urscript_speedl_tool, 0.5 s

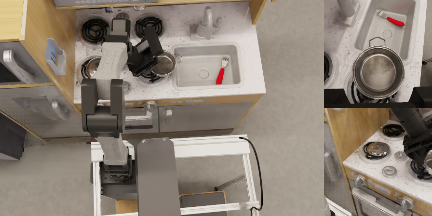R -60 1065 484, 58 79 19, 33 -1 -95, 33. Camera 1128, 0 95 30, 100 0 0

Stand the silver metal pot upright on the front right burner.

speedl(in_tool([-0.059, -0.012, 0.004, 0.03, 0.01, -0.05]), a=5)
rq_move(205)
